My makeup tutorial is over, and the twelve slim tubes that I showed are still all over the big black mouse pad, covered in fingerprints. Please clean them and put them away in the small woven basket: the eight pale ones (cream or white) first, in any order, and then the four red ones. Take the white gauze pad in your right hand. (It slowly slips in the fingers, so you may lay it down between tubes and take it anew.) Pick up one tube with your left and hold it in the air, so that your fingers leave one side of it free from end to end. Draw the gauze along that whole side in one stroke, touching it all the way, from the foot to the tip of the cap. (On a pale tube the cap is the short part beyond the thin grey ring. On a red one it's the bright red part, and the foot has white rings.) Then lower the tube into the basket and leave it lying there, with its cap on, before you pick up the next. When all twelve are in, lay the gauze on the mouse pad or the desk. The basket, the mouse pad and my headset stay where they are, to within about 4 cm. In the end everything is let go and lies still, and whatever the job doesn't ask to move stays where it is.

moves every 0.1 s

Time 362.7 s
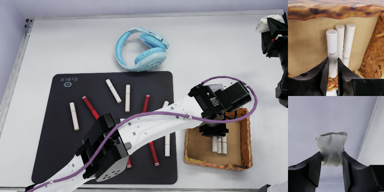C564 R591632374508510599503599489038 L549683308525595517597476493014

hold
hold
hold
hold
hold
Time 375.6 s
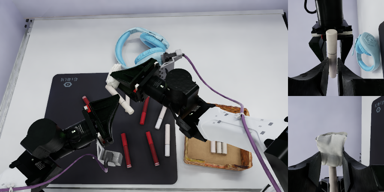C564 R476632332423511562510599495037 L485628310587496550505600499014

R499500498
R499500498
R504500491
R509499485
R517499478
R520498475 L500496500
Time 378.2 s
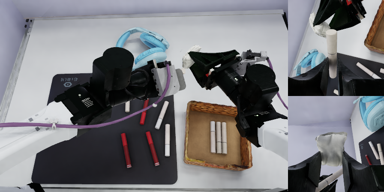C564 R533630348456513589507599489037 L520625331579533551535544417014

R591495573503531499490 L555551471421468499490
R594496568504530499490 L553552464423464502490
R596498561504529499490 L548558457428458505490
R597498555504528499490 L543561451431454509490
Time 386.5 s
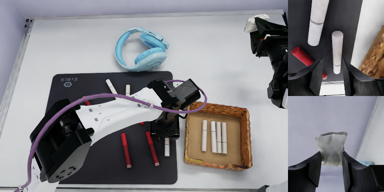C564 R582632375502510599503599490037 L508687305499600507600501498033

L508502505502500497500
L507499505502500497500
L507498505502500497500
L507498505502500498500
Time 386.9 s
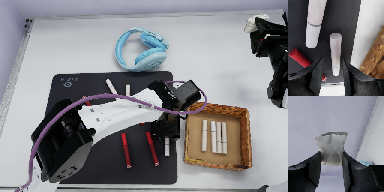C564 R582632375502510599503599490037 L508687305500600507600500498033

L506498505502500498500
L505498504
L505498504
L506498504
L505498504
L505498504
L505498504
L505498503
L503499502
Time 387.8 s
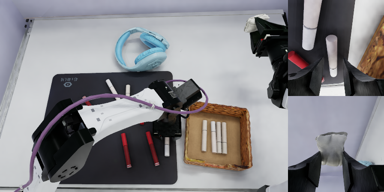C564 R582632375502510599503599490037 L510687306502600508600499498034

hold
hold
hold
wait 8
L499499500500500500466
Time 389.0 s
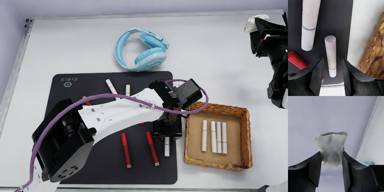C564 R582632375502510599503599490037 L510687306502600508600498498028

L498499500500500500466
L499499499500500500478
L499499499500500500487
L499500499500500500487
L499500499500500500487
R489500501500497500490
R477500501500495500490
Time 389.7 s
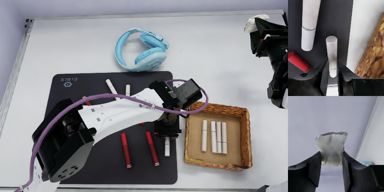C564 R582632375502510599503599490037 L510687306502600508600498498014

R451500499500489501490 L499488501500499499490
R426500497500483501490 L500477502501498498490
R410500492500480501490 L499455518505488485490
R406500487500479500490 L500433533509479471490
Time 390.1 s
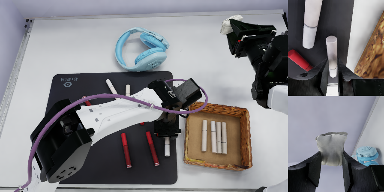C564 R560632374484511598505599490037 L509684307504599509600495501014

R408499481500479500490 L494418549514470456490
R410499477500479500490 L491413562519465445490
R414499471500480501490 L484418558521466439490
R416498467500480501490 L481422550523470437490
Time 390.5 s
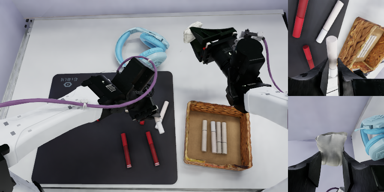C564 R530632368462511592507599491037 L499665320538587532583452530014

R422498464500481501490 L473420534526475436490
R427498462500482501490 L466412524531479436490
R435498462500483501490 L463411508534485440490
R440498461500484501490 L461412496536490445490
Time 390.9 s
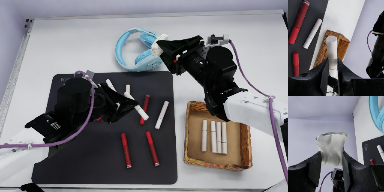C564 R506632356444511582508599493037 L484653323561550561538414533014

R447497462501485500490 L471423490532495457490
R451497462501486500490 L477435486528499466490
R457497464501487501490 L491446491521502478490
R461497466501488501490 L497460496515503486490
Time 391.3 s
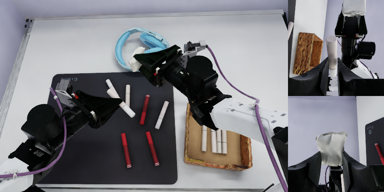C564 R491632345432511573509599494037 L477640320567518572510402516014

R467497469501490501490 L502470499511503491490
R470497471501491501490 L502478500508502494490
R475497474501492501490 L501483501506502496490
R478497477500493501490 L501487501505502497490
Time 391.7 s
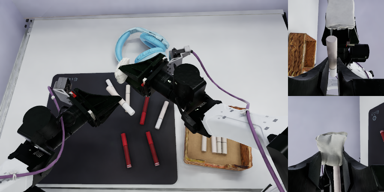C564 R481632336425511565510599495037 L477636320569512571505401511014

R484497482500494501490 L500489501504501498490
R487497486501496501490 L500492501503501498490
R490497489501497501490 L501496501
R491497490500497501490 L500498501
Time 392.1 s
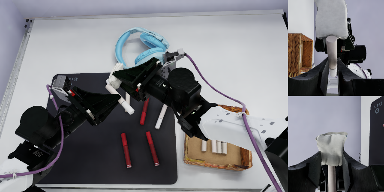C564 R478632333423511562510599495037 L477633320570508571503400508014

R493497492
R495497494
R496497495
R496497496
R496497496
R496498496
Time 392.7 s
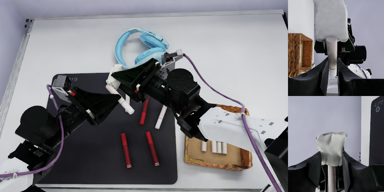C564 R477632332422511562510599495037 L477633320570508571503400508014

R497497496
R497497497
R497497497
R497497497
R498498497
R498498497
R498498497
R498498497
R498498497
R498498497
R498498497
R498498497
R498498498
R498498498
R498498498
R498498498
R498498498
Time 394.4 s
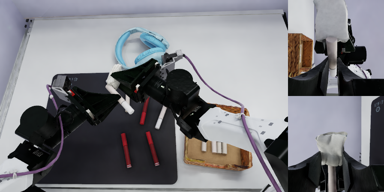C564 R477632332422511562510599495037 L477633320570508571503400508014

R499498498
R504498492
R509498486
R517498478
R523500472
R525503471 L501497501
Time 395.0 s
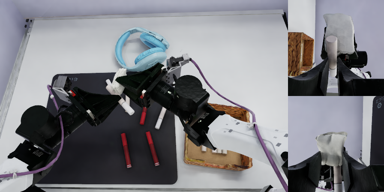C564 R482629326422508562508600497037 L478634320571509570504401510014

R525506471 L500496501
R525510473 L500496502
R525512473498499497490 L498496503502498500490
R525514473498499497490 L497496505502497500490
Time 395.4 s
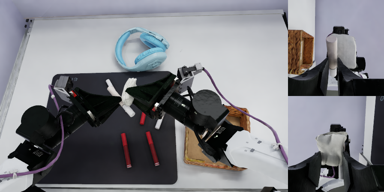C564 R488626316421504561505600500037 L478634319572509569504401510014

R526517475497500496490 L497496505502497500490
R528523479495502495490 L498497504502497500490
R530527485494504493490 L499497502
R531526500494508493490
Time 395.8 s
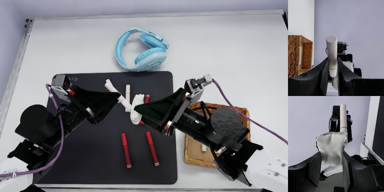C564 R494624304416502555503600502037 L477633322568508572503400508014

R531520514495512494490 L502502496
R536503538498519498490 L513500502498505503490
R543490557501525500490 L524496509497507506490
R550471568505528503490 L544491520494510511490
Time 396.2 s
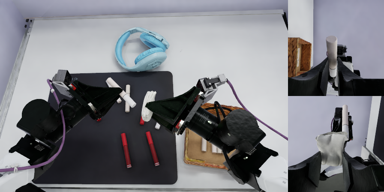C564 R501621307421499561501600504037 L480629325569508572504400508014

R551453569508529506490 L558492524492513515490
R552435564513528508490 L572501525489515520490
R554429557515527509490 L579512523487516525490
R557428551515526509490 L584526515486518528490
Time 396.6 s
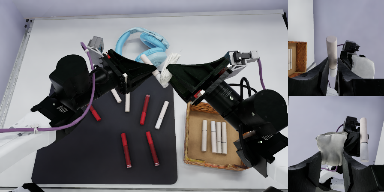C564 R513601321434482573494598519037 L505621335578520560518402509014

R560426546516526509490 L585535507486519531490
R561425538517525509490 L582547494487520532490
R561425531518524509490 L580555485487520533490
R555437524515522508490 L574564472488521534490
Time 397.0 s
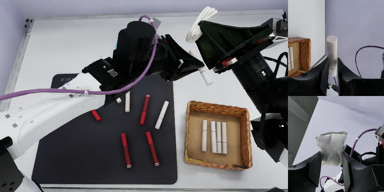C564 R527578328449462577491592539037 L535626337580542543542410509014

R549448519512519507490 L568570463489522534490
R541463517508517505490 L557578453490522535490
R537473517505515505490 L548582447490522535490
R530484517502513504490 L534588442490522534490
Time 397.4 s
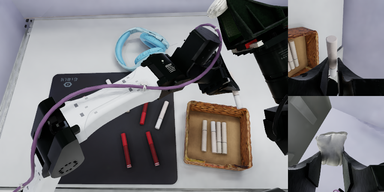C564 R533566328456452576491586550037 L557641329575560526562422503014

R525492517500512503490 L523592440490521533490
R522497518498511503490 L507592446490518531490
R521499518498511503490 L497588453490514529490
R521499518498511503490 L488575465491510524490
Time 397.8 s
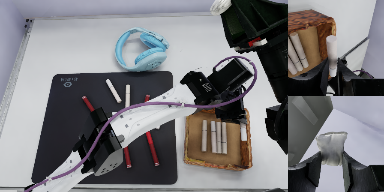C564 R534564327457450575491585552037 L568668312560580508580441493014

R521499518498511503490 L483562477492506520490
R519499517498510502490 L482544484493504515490
R514500515498508502490 L485530488495503511490
R508503512497505501490 L488518488496503508490
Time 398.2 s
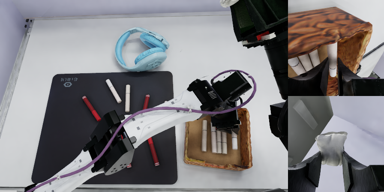C564 R539563329463449577493585553037 L565680310551586504586449494014

R503506508497503501490 L489512489497503506490
R501505505 L490510489496502506490
R500503502 L490510489496502506490
R498503501 L490510489496502506490
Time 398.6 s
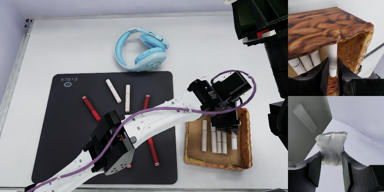C564 R540563331466450579493586551037 L565681310550586504586450493014

R498504501 L490510489496502506490
R498503500 L491509490497502505490
R498502499 L494507492497502504490
R498502499 L496506494498502502490
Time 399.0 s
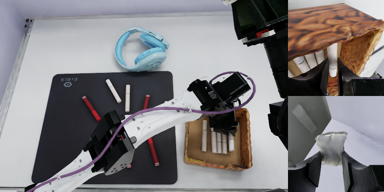C564 R540564332466450580493586551037 L563682308547588502588453494014

R498502499 L497505496
R499501499 L500502497
L500501498
L500501498
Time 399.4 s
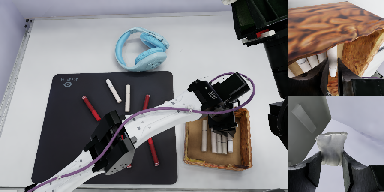C564 R540564332466450580493586551037 L562683308546589501588454493014

R499501499
R499501499
hold
hold
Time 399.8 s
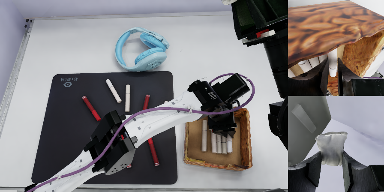C564 R540564332466450580493586551037 L562683308546589500589454493014

hold
hold
hold
hold
L499499500500499500514
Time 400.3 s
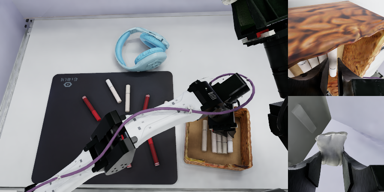C564 R540564332466450580493586551037 L563683308547588501588453493014

L499499500500499500511
L499499499500499501510
L496502499499499503500
L496501499498499503500
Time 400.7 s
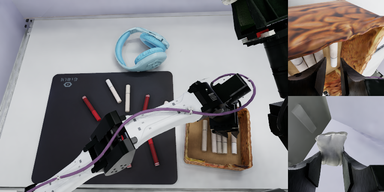C564 R540564332466450580493586551037 L564683307548588501587452492024

L496501499498499503500
L498492500500499500500
L502482503502499497500
L501459509505499493500
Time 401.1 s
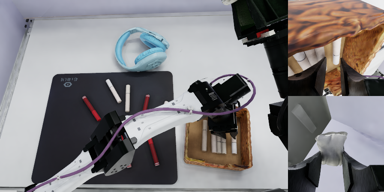C564 R540564332466450580493586551037 L562683306546589500589454493024

L499436514508498490500
L481429529511496492500
L466425546514494494500
L445442561516492500500
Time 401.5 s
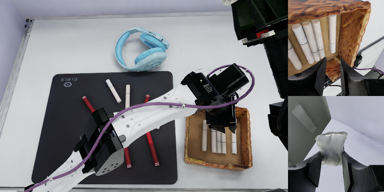C564 R540564332466450580493586551037 L557670311548588504588452493024

L433464570516491506500
L422489565514492513500
L420501557512493516500
L418505547510495518500
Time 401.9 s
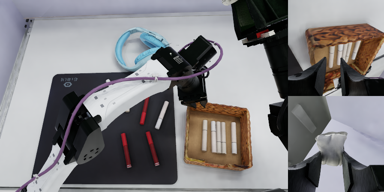C564 R540564332466450580493586551037 L534669329536592514593464499024

L417500543510496518500
L412498539509497519500
L404504537508496521500
L397513531505496524500
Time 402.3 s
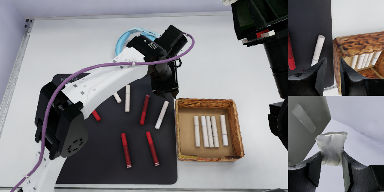C564 R540564332466450580493586551037 L509672339519597518598481503024

L400515524503497523500
L412511516503499520500
L421509511503500517500
L443506508505501512500
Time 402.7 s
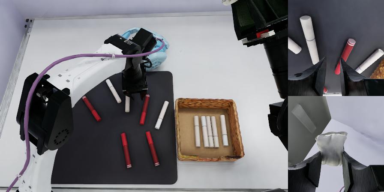C564 R540564332466450580493586551037 L482681341497599512600502507024

L462505509506502508500
L481498512508503504500
L493492515509503501500
L496488516509502500500
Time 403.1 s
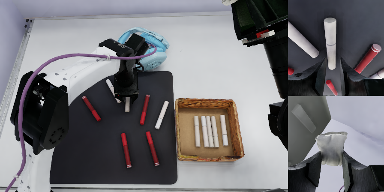C564 R540564332466450580493586551037 L475685340492599511600507505024

L497487515509501499500
L497487514508500499500
L497487513508500499500
L497487512507500499500
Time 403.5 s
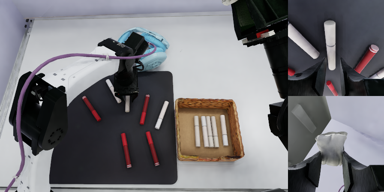C564 R540564332466450580493586551037 L475683342493599515600507505024

L497491509505500500500
L498496505
L499501501
L500503499
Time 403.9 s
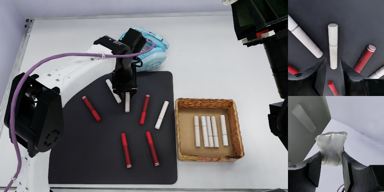C564 R540564332466450580493586551037 L474680344493598519600506505024

L500503499
L501503499
L501503499
L500503499
L500503499
L500503499
L501502499
L501502499
L501502499
L500502499
L500502499
L500502499
L500502499
L500502499
L500508499
L500515498
L500518498
L500519498
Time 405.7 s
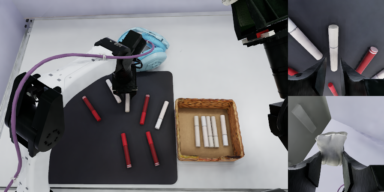C564 R540564332466450580493586551037 L474683343492598518600507505024

L501514499
L502509501
L502506501
L501505500
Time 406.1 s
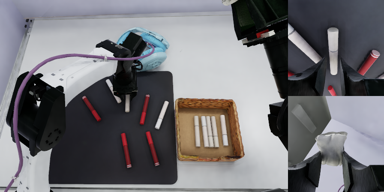C564 R540564332466450580493586551037 L474684344492598518600507505024

L501505499
L501505499
L500505499
L500504498
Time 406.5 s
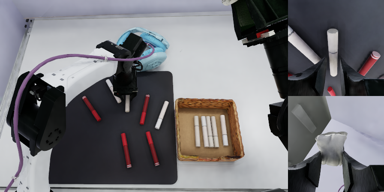C564 R540564332466450580493586551037 L474685344493598518600507505024

L500502499
hold
hold
hold
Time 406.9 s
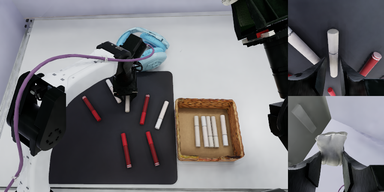C564 R540564332466450580493586551037 L474686343492598518600507505024

R498507508498500499490 L501499500500500499476
R496514515496500499490 L501499500500500499476
R492534533490500497490 L501499500500500500485
R488552548484500496490 L500499500500500500487
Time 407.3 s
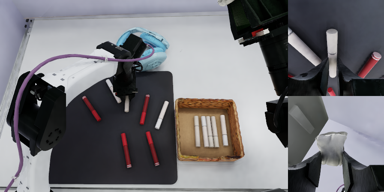C564 R539566334466453581494588548037 L474686343493598518600507505014

R487567556481500495490 L501488500501501499487
R487573556480500495490 L502476501502503499487
R488577551480500495490 L506457500510521494490
R489578547480500495490 L511437500519539490490
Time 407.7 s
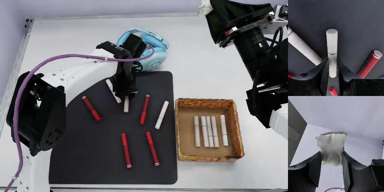C564 R535592353464477590499597524037 L474685343494598519600506499014

R490580541480500495490 L515427500531555488490
R491582538480500495490 L520422503541564486490
R492579531482500495490 L522430505549567490490
R494577526483500495490 L524440505554568493490
